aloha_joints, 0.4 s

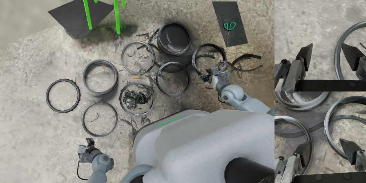R joints -113 59 32 113 41 -21 18, 247 -351 133, 59 -8 -81, -14 -99 0, 59. L joints 127 -30 -24 -102 -98 -26 -33, 102 565 106, 35 47 -81, 79 -61 0, 55. Camera 224 146 1115, 6 -3 -100, -38 -93 1
[2.208, -0.520, -0.427, -1.781, -1.703, -0.460, -0.569, 0.55, -1.971, 1.035, 0.552, 1.977, 0.711, -0.369, 0.314, 0.59]

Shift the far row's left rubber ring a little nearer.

[2.390, -0.478, -0.591, -1.835, -1.752, -0.457, -0.529, 0.60, -1.971, 1.035, 0.552, 1.977, 0.711, -0.369, 0.314, 0.59]
